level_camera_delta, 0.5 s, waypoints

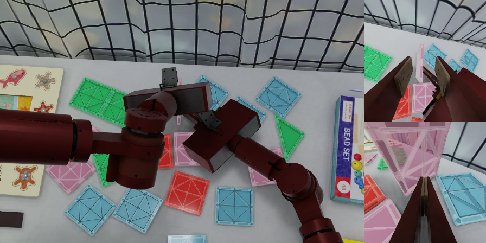R 13 898 423, -64 41 65, 71 0 70, 0. L -6 810 427, 16 80 57, 98 -21 3, 31. Camera 917, 0 91 41, 100 0 0

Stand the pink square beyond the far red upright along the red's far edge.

R500500500500501500500 L495520515479508501498
